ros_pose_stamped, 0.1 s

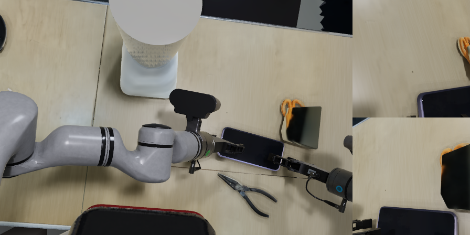R 190 -332 41, 26 46 -85, -6 -87 -49, 64. L 219 -186 40, 11 -54 -83, -27 -82 50, 66. Camera 161 10 848, 13 -9 -99, 8 -99 10
right_pose: {position: {x: 0.1899, y: -0.3320, z: 0.0413}, orientation: {x: -0.959, y: 0.063, z: -0.122, w: 0.249}}
right_gripper: {position: 0.0638}
left_pose: {position: {x: 0.2187, y: -0.1858, z: 0.0399}, orientation: {x: 0.951, y: -0.114, z: 0.092, w: 0.274}}
left_gripper: {position: 0.0656}

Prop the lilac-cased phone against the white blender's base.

right_pose: {position: {x: 0.1908, y: -0.3300, z: 0.0362}, orientation: {x: -0.959, y: 0.055, z: -0.119, w: 0.250}}
right_gripper: {position: 0.0656}
left_pose: {position: {x: 0.2176, y: -0.1877, z: 0.0353}, orientation: {x: 0.950, y: -0.116, z: 0.092, w: 0.274}}
